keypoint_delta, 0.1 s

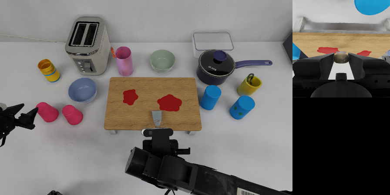R 35 599 161, 0 75 66, -100 0 -1, 28. L -432 592 278, 23 49 84, -96 1 26, 55. Camera 789, -1 88 47, 100 1 0

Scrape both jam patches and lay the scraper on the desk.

R521508483472498501528497502 L500500500496500501504500499
